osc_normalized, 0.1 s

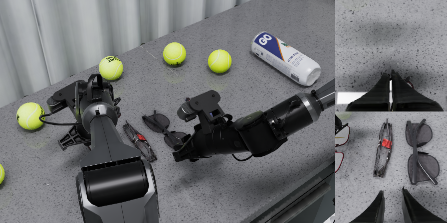R 282 -10 70, 71 12 -69, 3 -99 -15, 19. L 457 124 41, 45 -7 -89, 0 -100 8, 2. Camera -174 404 724, 58 -47 -67, -63 -78 0

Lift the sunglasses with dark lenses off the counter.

[0.005, -0.011, -0.006, 0.015, 0.002, -0.029, 0.64, -0.004, -0.001, -0.019, 0.014, 0.015, 0.010, 1.00]
